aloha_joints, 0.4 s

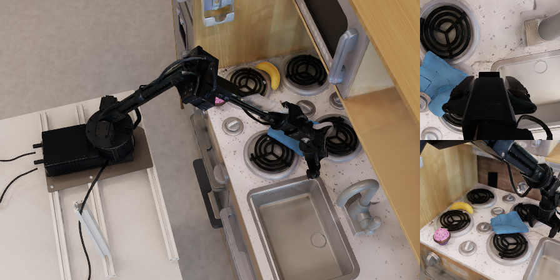R joints -17 43 -6 8 40 -15, 423 -118 62, 23 1 -97, -12 -99 -4, 50. Camera 81 -606 1148, 11 48 -87, 98 -22 0
[-0.299, 0.756, -0.109, 0.132, 0.705, -0.260, 1.00]

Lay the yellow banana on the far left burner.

[-0.273, 0.713, -0.057, 0.189, 0.725, -0.431, 0.67]
